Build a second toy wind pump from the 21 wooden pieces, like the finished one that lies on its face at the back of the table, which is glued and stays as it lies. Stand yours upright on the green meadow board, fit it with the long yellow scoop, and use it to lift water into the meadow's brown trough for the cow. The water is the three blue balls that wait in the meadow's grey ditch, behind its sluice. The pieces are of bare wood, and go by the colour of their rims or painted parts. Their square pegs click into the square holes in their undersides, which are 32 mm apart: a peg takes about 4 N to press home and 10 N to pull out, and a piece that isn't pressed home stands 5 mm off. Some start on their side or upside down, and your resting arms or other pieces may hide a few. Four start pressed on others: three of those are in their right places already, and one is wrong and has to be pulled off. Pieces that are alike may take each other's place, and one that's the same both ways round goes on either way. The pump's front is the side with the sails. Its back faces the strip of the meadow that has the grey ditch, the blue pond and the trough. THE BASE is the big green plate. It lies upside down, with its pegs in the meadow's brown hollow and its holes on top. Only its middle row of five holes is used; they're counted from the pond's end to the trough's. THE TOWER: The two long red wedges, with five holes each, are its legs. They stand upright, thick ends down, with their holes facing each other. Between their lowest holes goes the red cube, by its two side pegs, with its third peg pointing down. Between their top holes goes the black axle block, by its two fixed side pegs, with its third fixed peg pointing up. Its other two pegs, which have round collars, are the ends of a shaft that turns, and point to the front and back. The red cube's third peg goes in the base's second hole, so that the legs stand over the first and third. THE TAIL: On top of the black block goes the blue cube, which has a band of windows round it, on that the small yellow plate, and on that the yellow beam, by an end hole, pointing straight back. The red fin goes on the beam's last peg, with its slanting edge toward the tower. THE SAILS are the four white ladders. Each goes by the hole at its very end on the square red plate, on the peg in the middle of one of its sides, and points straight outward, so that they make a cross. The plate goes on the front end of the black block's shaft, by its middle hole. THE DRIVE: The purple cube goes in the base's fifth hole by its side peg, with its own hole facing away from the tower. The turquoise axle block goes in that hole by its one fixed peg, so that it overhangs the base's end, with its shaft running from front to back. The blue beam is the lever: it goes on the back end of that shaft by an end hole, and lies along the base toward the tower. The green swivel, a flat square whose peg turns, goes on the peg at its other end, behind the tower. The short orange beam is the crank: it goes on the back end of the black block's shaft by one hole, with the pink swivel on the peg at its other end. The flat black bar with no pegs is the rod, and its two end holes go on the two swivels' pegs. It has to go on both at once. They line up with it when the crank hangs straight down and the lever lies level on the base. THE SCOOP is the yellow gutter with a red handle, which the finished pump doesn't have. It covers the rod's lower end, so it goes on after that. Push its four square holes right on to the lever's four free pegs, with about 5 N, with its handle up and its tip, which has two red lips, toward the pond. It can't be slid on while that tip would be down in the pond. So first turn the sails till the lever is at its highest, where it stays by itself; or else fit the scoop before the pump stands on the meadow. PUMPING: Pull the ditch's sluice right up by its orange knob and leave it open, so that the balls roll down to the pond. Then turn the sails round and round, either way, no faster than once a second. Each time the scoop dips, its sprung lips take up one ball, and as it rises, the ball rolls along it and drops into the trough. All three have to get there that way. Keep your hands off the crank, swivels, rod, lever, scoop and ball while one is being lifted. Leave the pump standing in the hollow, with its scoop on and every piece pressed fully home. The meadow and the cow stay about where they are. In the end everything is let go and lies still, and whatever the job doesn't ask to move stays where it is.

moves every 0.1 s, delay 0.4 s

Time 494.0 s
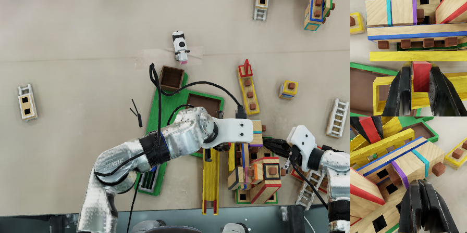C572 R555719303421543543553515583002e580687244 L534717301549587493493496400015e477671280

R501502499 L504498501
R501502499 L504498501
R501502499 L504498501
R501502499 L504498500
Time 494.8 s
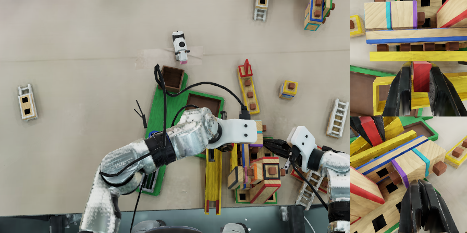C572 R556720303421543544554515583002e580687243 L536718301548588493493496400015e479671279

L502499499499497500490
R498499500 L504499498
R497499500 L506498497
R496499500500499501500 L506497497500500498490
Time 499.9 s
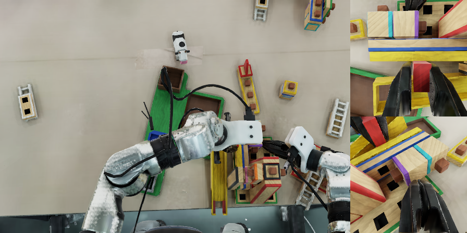C572 R555720302421544542553515583001e580687243 L538717301548588497497498400015e481671279

L498500502
L498500502
hold
hold
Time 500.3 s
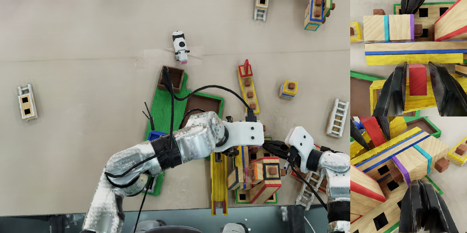C572 R555721302421545542553515583001e580687243 L539717300548587495496497400026e482671279

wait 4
R506497501 L491488502501500499540
R513494501500501499500 L481477503501500499540
R512494501 L485480500500501499537
R512493504501504500500 L487481489498503495518
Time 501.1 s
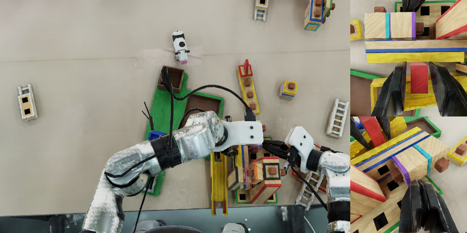C572 R555721302421545542553515583002e580687243 L538717301548588496497497400027e481670279

R511491507501505501500 L484478484498502491507
R514490508501506501500 L478472481499502489500
R514489509501508500500 L482472473499503487500
R513489510501509500500 L484472470499503484500
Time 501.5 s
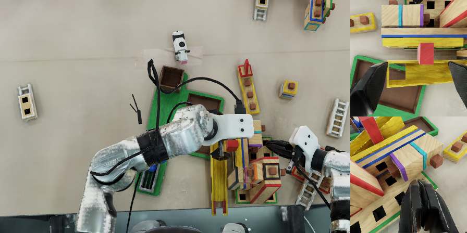C572 R558720302422546542554516583002e581686244 L533711303549587498499498400076e474668280

R511489510501508500500 L487474472499503484500
R512489510501509501500 L496473472500503481500
R514487512501511501500 L503472471500502479500
R514486513501511500500 L516473473499502477500
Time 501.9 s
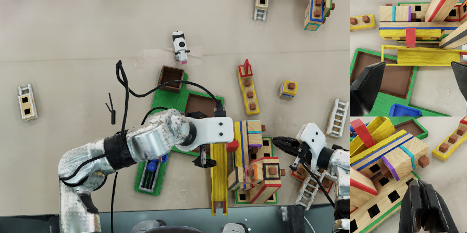C572 R561718304424545546558516580002e581685244 L525703298558581497499498400080e463668280

R513488512501511500500 L526474477500502476500
R510490510501509501500 L532480483500501479500
R508491508501507501500 L530486489500500483500
R507493506501506500500 L525491493499500488500
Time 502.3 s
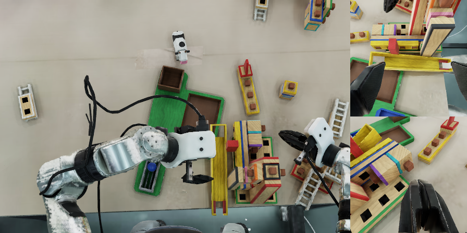C572 R565715308430545555567516572002e582683244 L523694288576565496497497400080e453675276

R506492506501505500500 L519494495499500491500
R505493505501504500500 L516498497499500494500
R505494504501503500500 L513501500500499496500
R504493504502503500500 L511502500500499497500
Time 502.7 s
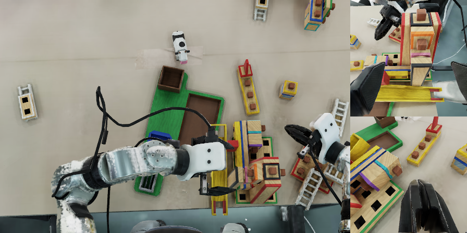C572 R567713311435546561574516566002e582682244 L534688282589545495495498400080e456683275

R504493504502503500500 L510502500500499497500
R504493504 L509502499499499497500
R504495503 L509502499499499497500
R505495503501503500500 L509502499500500497500
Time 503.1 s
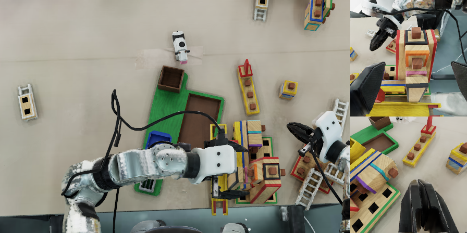C572 R568712312438546563576516563002e583682244 L539687281592539494494498400080e460685275

R505496502 L507501499
R503495502 L504501500
R502495502 L502501499
R503496501
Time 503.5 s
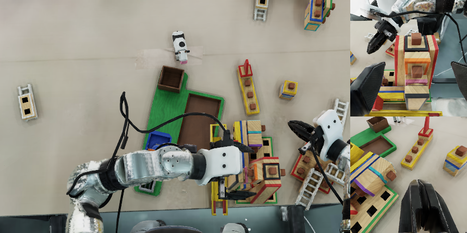C572 R569711313439545565577516562002e583682244 L542687281593536495495498400080e462687275

R503496501 L501501499
R502497501
R501498501
hold
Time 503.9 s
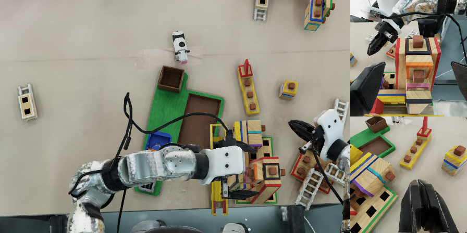C572 R569711313440545566578516561002e583681244 L544687281593535495495499400080e463687275

hold
hold
hold
L508502499
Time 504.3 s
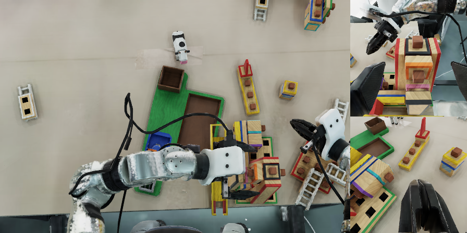C572 R570710313440545566578516560002e583681244 L544687281594535495495499400080e463687275

L515504498500500499500
L517505500
L512503502
L510503502
L509502502
L508503502
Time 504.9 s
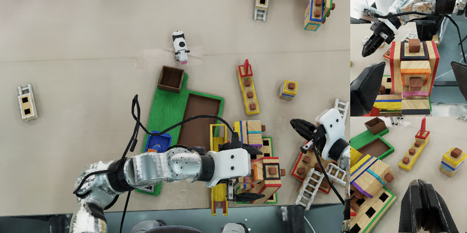C572 R570710313440545566578516560002e583681244 L547688280594534494494498400080e466688275

L508503502
L508502501
L508502501
L505501502
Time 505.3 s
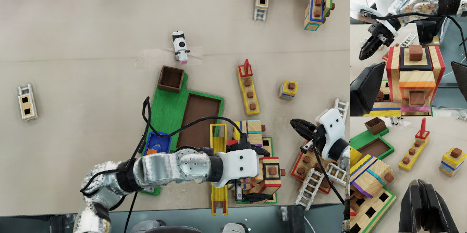C572 R570710313440545566578516560002e583681244 L551689280594534494495498400080e469688275

L503500502
L501499502
L501498500
L501498500
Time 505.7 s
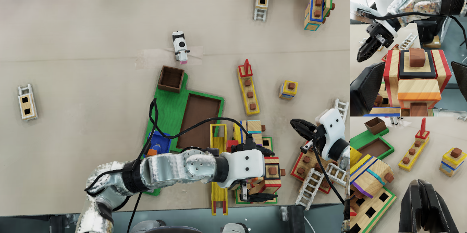C572 R570710313440545566578516560002e583681244 L553690280594534494495498400080e470689275

hold
hold
L500500500500500499460
L500500500500500499460
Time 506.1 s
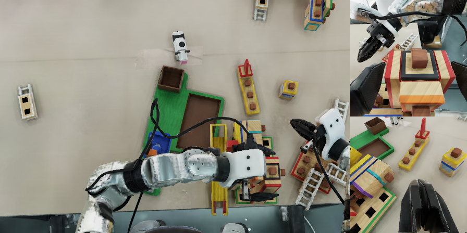C572 R570710313440545566578516560002e583681244 L554691281594534495495498400080e471689275

L500500500499500500460
L500500499499500500460
L500500499499500500460
L500500499500500500460
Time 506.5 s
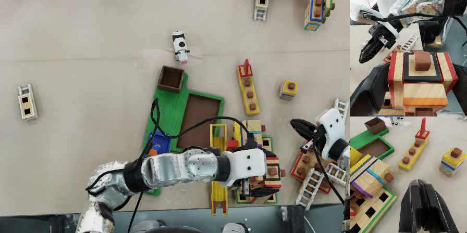C572 R570710313440545566578516560002e583681244 L554690281594534496496499400064e471688275

hold
hold
hold
hold
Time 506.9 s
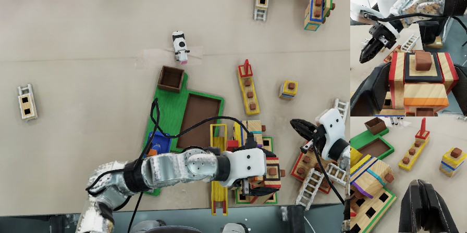C572 R570710313440545566578516560002e583681244 L554690281594534496496499400063e471688275

L500497500
L500494500
L499487501
L499481502
L497473508500502498490
L495468513500503496490
L490471523500505496490
L486477530500507496490
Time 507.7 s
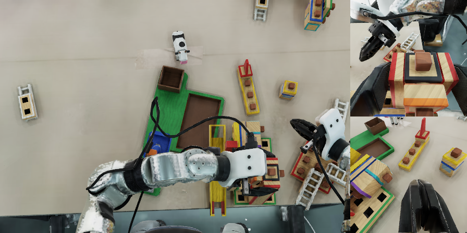C572 R570710313440545566578516560002e583681244 L553690281593537496496498400063e471687276

L485481536501507496490
L485484538503507496490
L482487537503508497490
L480489537503508497490
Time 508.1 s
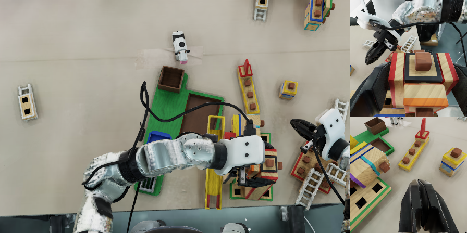C572 R570710313440545566578516560002e583681244 L550683285592537489490496401063e470681278

L477490536504507497490
L474491535504506497490
L470491527504505498490
L469491520504503498490
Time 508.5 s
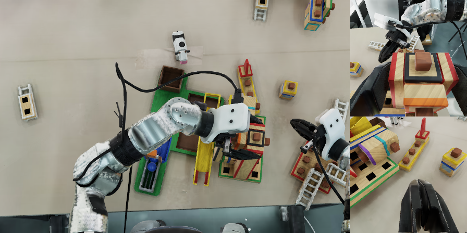C572 R570710313440545566578516560002e583681244 L544681297591535479480494402063e468675279

L476492513504501499490
L480491509504500498490
L482491506504500498490
L482491506504500498490
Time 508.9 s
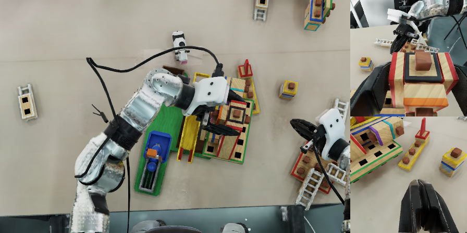C572 R570710313440545566578516560002e583681244 L536681306590533473474495404063e470671280

L489491503503501498490
L492490502503501498490
L491491504503500499490
L490491504503500499490
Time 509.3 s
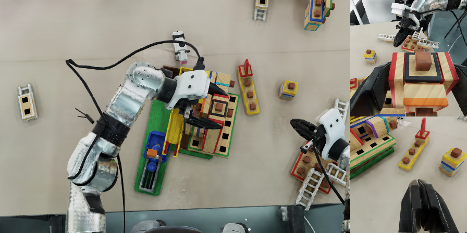C572 R570710313440545566578516560002e583681244 L528681310590534473474495404063e466670280

L490492504503500498490
L493491504504499498490
L493491504503499498490
L492491503503500498490
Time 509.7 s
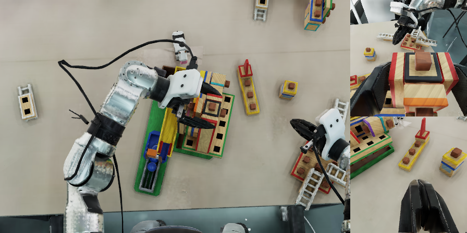C572 R570710313440545566578516560002e583681244 L524681310590534472472495404063e465670280

L494491503503500498490
L496491503503500499490
L498491503503499499490
L498491503503499499490
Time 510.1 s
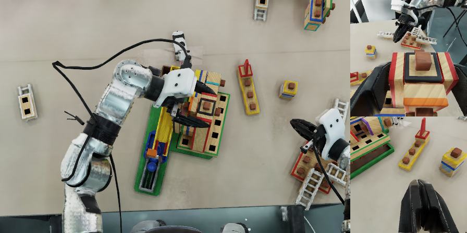C572 R570710313440545566578516560002e583681244 L522681311590534473473495404063e464670280

L499490502504500498490
L499491502504500498490
L500491502503500498490
L500493501
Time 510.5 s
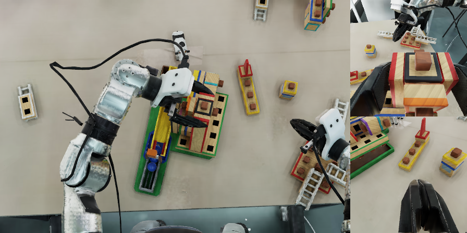C572 R570710313440545566578516560002e583681244 L521681311590534472472494404063e463670280

L500496501
L500498500
hold
hold
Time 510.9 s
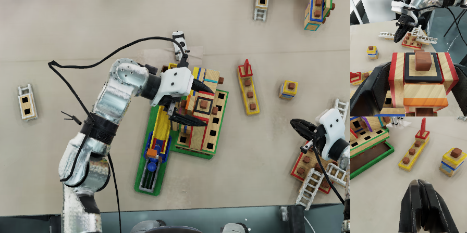C572 R570710313440545566578516560002e583681244 L520680311590534473472497404063e463670280

hold
L499502499
L499505498501500501490
L499507497502500501490
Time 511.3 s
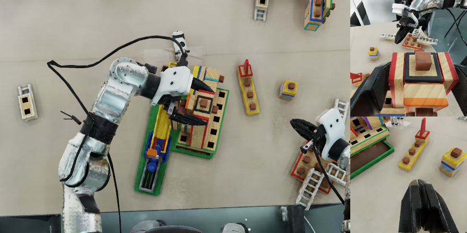C572 R570710313440545566578516560002e583681244 L520679311590533473472498404063e463670280

L499510497
L499511497501499501490
L499508497
L500505498
L501503499
L500503499
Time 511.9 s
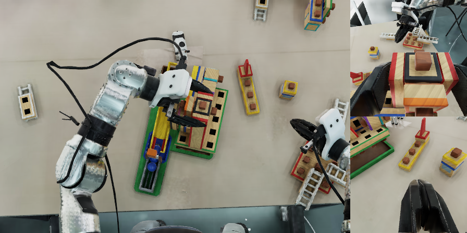C572 R570710313440545566578516560002e583681244 L520681311591534474473500404063e461671279

L500504499
L500503500
L500503500
hold
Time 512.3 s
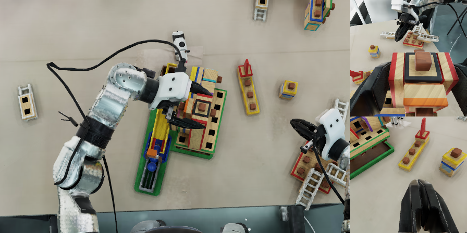C572 R570710313440545566578516560002e583681244 L520681310591534475473501404063e460672279

hold
hold
hold
hold
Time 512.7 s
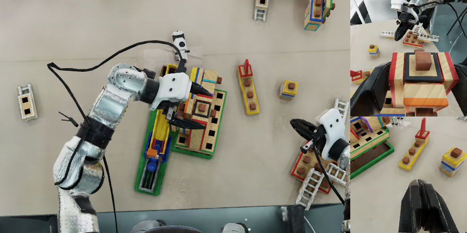C572 R570710313440545566578516560002e583681244 L520682310590534475473500404063e460672279

L500502500
L500504500
L500507500
L500508500
L500505500
L500505501
L500507501
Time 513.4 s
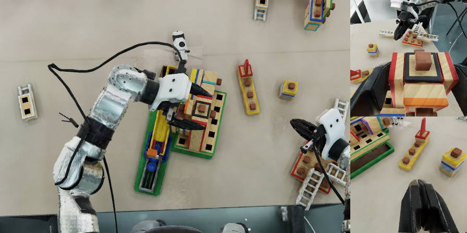C572 R570710313440545566578516560002e583681244 L520683310591534475473499404063e460673279

L500506501
L500506501
L500505500
L500506501
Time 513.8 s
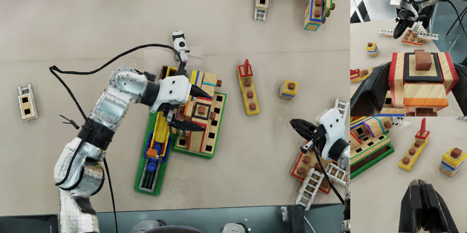C572 R570710313440545566578516560002e583681244 L520685310591534474473499404063e460674278

L500506500
L500506500
L500506500e498497500
L500507500e498497500
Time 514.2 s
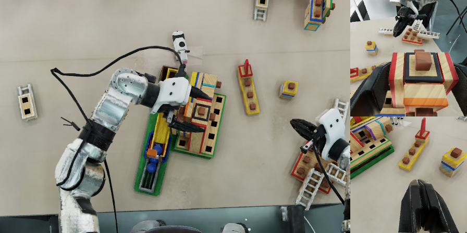C572 R570710313440545566578516560002e583681244 L520687310591534475473499404063e460675278

L500507501
L500507501
L500507501
L500500500500500500490
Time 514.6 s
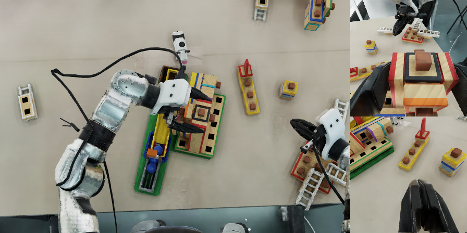C572 R570710313440545566578516560002e583681244 L520688310590534475473500404063e460675278

hold
hold
hold
hold
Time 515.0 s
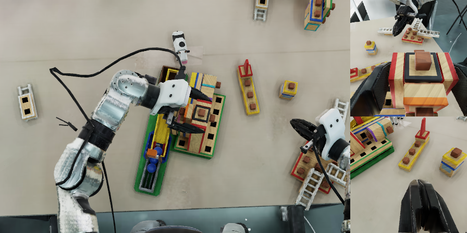C572 R570710313440545566578516560002e583681244 L520688310591534474472501404063e460674278

L500499500
L500498500
L500497501
L499497503499499500490
L499497503
L500496502
L501496500
L500496500
L500496500
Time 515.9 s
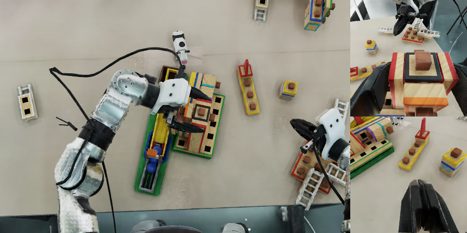C572 R570710313440545566578516560002e583681244 L520689310591534475474500404063e460674278

L500496499
L500496500
L500497500
L500498500
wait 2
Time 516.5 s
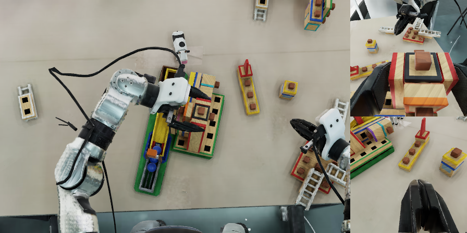C572 R570710313440545566578516560002e583681244 L520689311591534475474499403063e460674278

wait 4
L500501500
L500502500
L500503500
L500504500
L500505500
L500506500
L500507500
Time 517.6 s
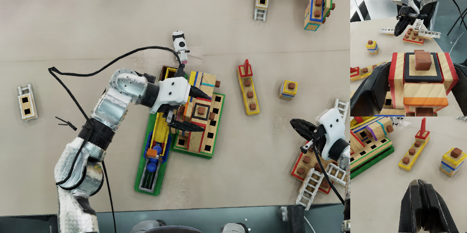C572 R570710313440545566578516560002e583681244 L520688311591533475474500404063e460674278

L500507500
L500507500
L500506500
L500505499
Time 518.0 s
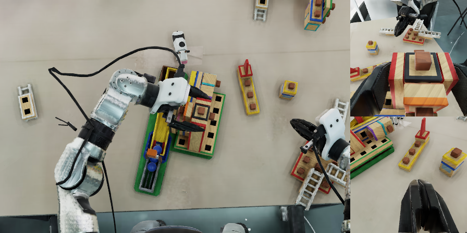C572 R570710313440545566578516560002e583681244 L520688310591533475473500404063e460674278

L500505499
L501505499
L500505500
L500504500
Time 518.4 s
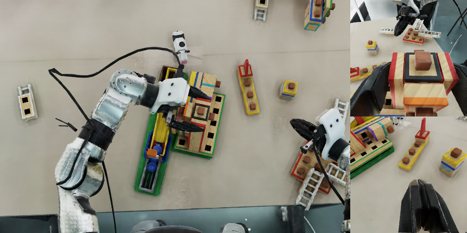C572 R570710313440545566578516560002e583681244 L520689310591533475473500404063e460675278

L500504500
L500504500
L501504500
L501503500
L500500500
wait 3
L500499501
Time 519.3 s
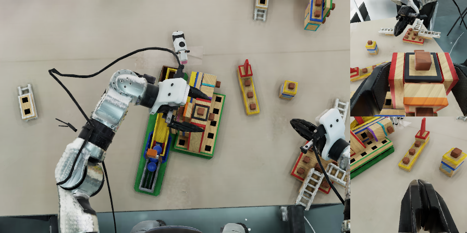C572 R570710313440545566578516560002e583681244 L519689310591533475473500404063e460675278

L499497502
L499497501
L499498501
L499498501
L499499501
L499500501
L499501501
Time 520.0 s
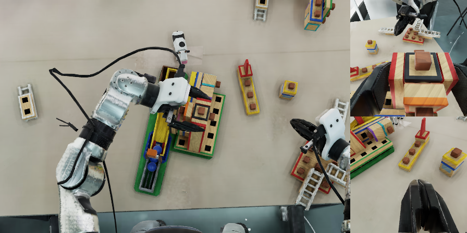C572 R570710313440545566578516560002e583681244 L520689311591533475473500404063e460674279

L499502501
L499503501
L499503501
L499503501
L499503501
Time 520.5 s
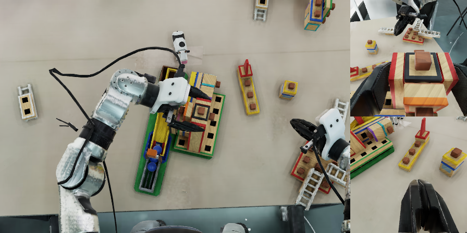C572 R570710313440545566578516560002e583681244 L520689311591533475473500404063e460674279

L500503501
L500502501
L500502501
L500503501
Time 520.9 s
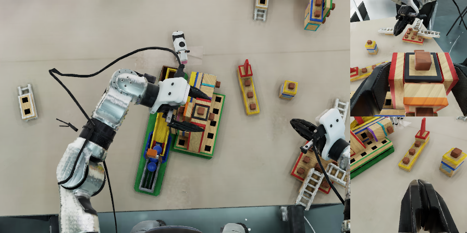C572 R570710313440545566578516560002e583681244 L520689311591533474473500404063e461674279

L500503501
L500503501
L500502501
L500501500500499500516
L500499499500499499516
L499499499499500499513
L497500500
L497500501
L498499501
L498499501
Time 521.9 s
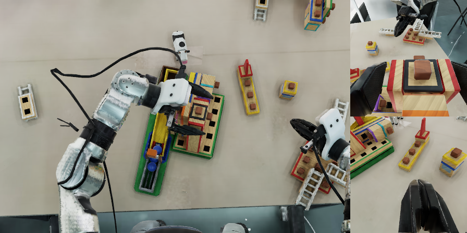C572 R570710313440545566578516560002e583681244 L520689310591533475473501404076e460675278

L498499501
L498499501
L498499501
hold
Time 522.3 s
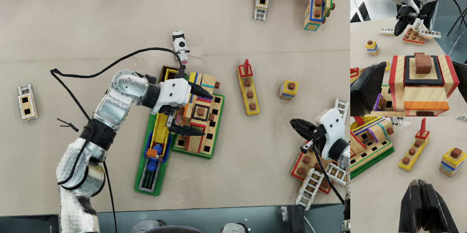C572 R570710313440545566578516560002e583681244 L520689311591533475473500404078e460675278

hold
hold
hold
R501501504501505499540 L496496501
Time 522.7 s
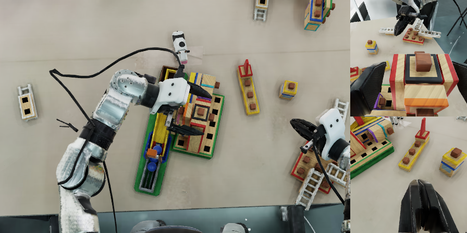C572 R570710313440545566578516560002e583681244 L520689311591532475473500404078e460675278

R502502508502509499540 L491494502
R501501511504514499538 L488492503
R501501514506517499520 L487492503
R500500516507519499508 L485492503
R501499518507521499500 L483492502500499500500
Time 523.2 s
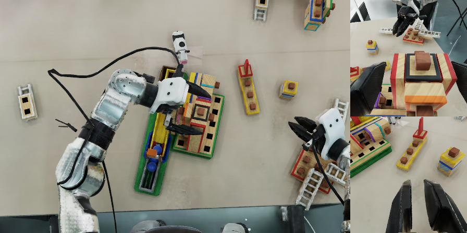C572 R570710314443545569581514557026e583681243 L519688311591532475473500404078e460674278

R502500517507521499500 L482492501500497500500
R502501516506521499500 L481493500500496500500
R503501516506521498500 L483497497499495500500
R503501516506521498500 L485499497499494500500
